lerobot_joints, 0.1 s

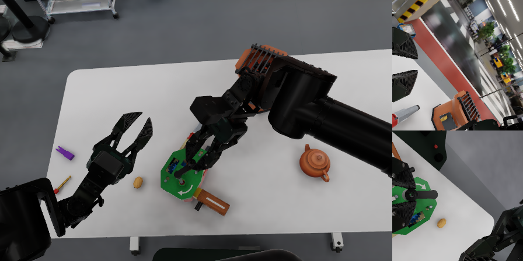R joints -70 -29 77 -90 -25 17 72, 383 72 173, -39 57 -72, 83 56 0, 20. L joints -79 86 -109 -140 46 9 35, 467 186 249, 89 -36 -26, -45 -76 -47, 19. Camera 155 -3 854, 42 9 -90, 3 -100 -9
{"right_j1.pos": -69.6, "right_j2.pos": -28.5, "right_j3.pos": 77.1, "right_j4.pos": -89.6, "right_j5.pos": -25.1, "right_j6.pos": 16.9, "right_j7.pos": 72.1, "right_grip.pos": 21, "left_j1.pos": -79.2, "left_j2.pos": 86.0, "left_j3.pos": -109.1, "left_j4.pos": -139.9, "left_j5.pos": 46.3, "left_j6.pos": 9.0, "left_j7.pos": 34.8, "left_grip.pos": 20}

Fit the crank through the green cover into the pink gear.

{"right_j1.pos": -69.0, "right_j2.pos": -28.3, "right_j3.pos": 77.4, "right_j4.pos": -88.8, "right_j5.pos": -24.7, "right_j6.pos": 15.9, "right_j7.pos": 71.8, "right_grip.pos": 0, "left_j1.pos": -79.2, "left_j2.pos": 86.0, "left_j3.pos": -109.1, "left_j4.pos": -139.9, "left_j5.pos": 46.3, "left_j6.pos": 9.0, "left_j7.pos": 34.8, "left_grip.pos": 21}
